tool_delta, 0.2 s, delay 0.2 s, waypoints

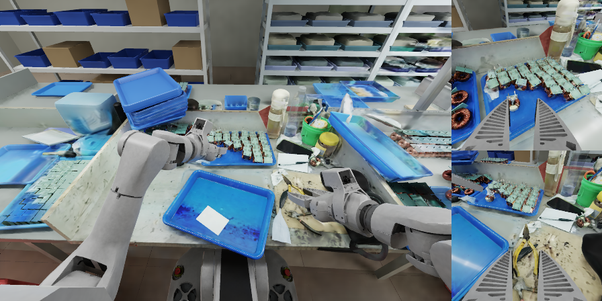R 240 500 360, -22 66 72, 96 1 28, 50. L -31 482 569, 34 61 72, 91 -1 -42, 53. Base. Camera 580, 0 66 75, 100 0 0

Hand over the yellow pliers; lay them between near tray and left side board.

R505460501524499480460 L476525459477498517501 B499500500
